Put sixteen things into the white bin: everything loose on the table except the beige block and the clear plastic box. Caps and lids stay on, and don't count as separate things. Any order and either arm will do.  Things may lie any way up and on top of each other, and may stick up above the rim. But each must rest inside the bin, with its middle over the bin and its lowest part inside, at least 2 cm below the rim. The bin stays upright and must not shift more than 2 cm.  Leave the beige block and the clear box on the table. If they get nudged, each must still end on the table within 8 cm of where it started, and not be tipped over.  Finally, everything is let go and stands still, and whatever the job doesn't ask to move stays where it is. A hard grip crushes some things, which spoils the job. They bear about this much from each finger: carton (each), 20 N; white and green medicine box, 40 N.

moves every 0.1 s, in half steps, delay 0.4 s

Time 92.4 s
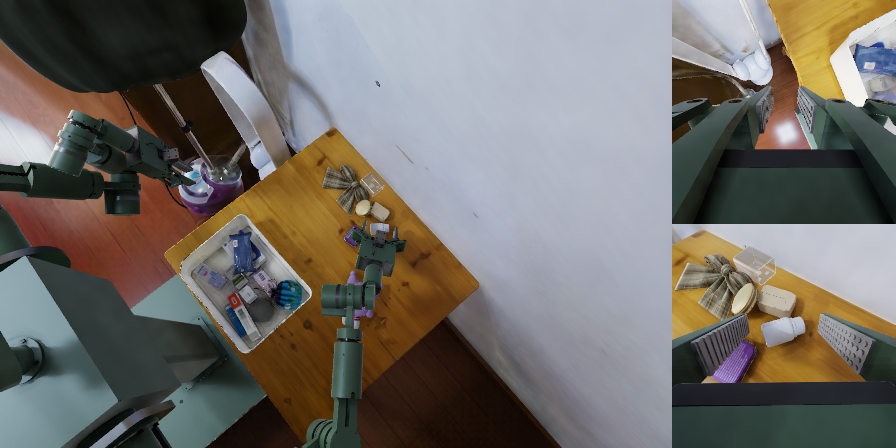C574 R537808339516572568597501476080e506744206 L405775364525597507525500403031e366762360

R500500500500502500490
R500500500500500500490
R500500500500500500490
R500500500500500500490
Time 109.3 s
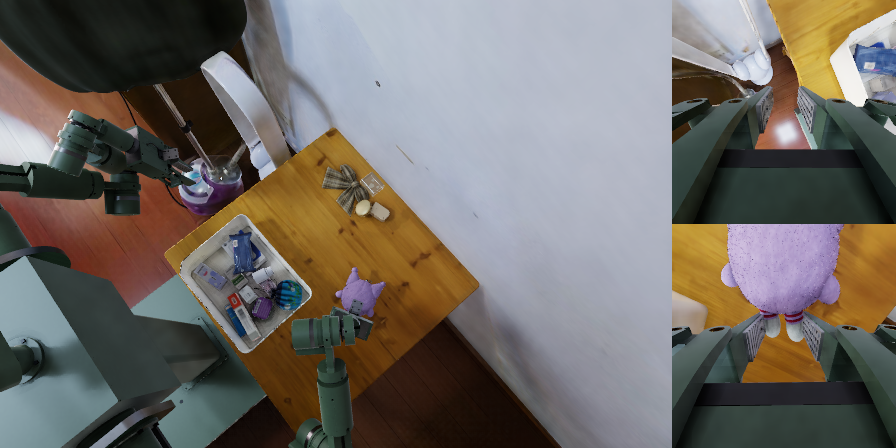C574 R514800271505599513593500463041e504753198 L405775364525597507525500403031e366762360

R388466507497528510490e437520569
R380478506498528512490e422526572
R376482508501528512490
R380482506499528511490
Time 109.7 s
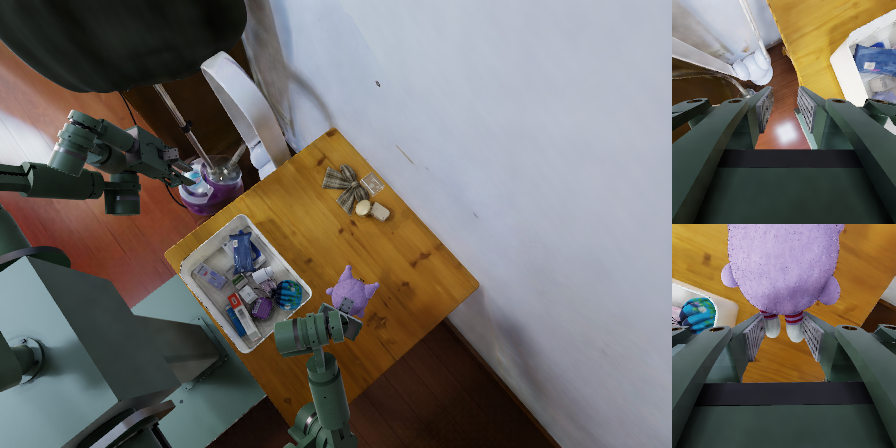C574 R501785271503599511586503450041e500749208 L405775364525597507525500403031e366762360

R378482505501528512490
R378482505501528512490
R378480505501528512490
R383502505503528513490
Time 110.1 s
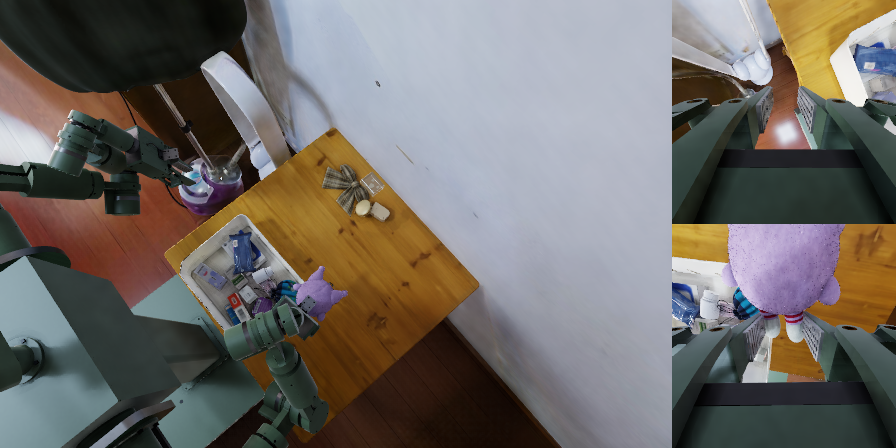C574 R478781272497600509574508433041e487753220 L405775364525597507525500403031e366762360

R385524504503526511490e449528494
R428552501501516507490e496534469
R474576498501506503490
R491566495
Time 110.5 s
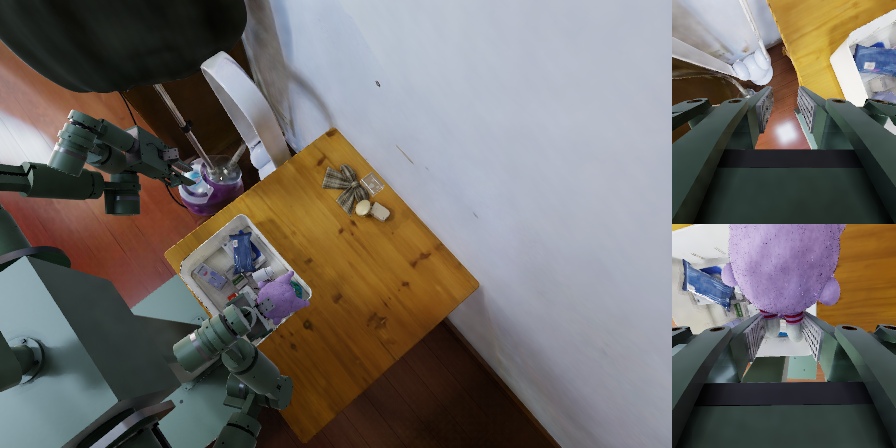C574 R448778273490599512552515416041e469758228 L405775364525597507525500403031e366762360

R498550495
R501538498
R501530498
R501514498498500499526
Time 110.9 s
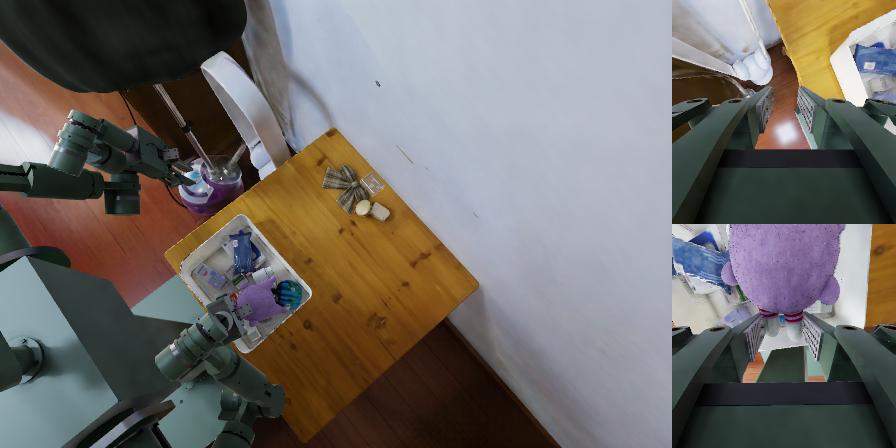C574 R438789273488598514544518412041e465764223 L405775364525597507525500403031e366762360

R501502498498500499526
R499500502500500500524
R500500500500500500508
hold
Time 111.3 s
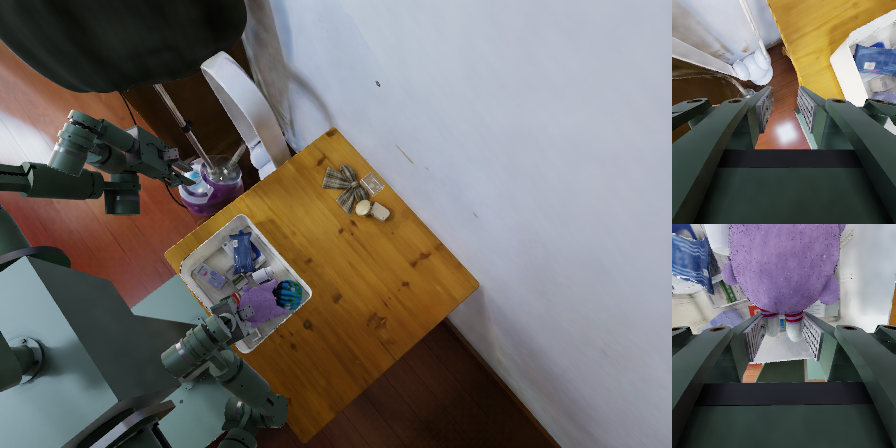C574 R438797273488598514544518412041e466768217 L405775364525597507525500403031e366762360

hold
hold
hold
hold
